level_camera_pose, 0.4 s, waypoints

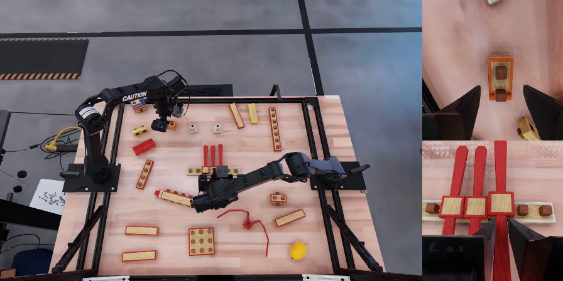R 40 976 293, -1 77 64, 100 0 1, 13. L -195 964 545, 0 100 0, -24 0 -97, 49. Camera 1024, 0 91 42, 100 0 0
R510744323499577564600500501013 L451741386500600500476500403049

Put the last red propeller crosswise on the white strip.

R510746323500577564600500501000
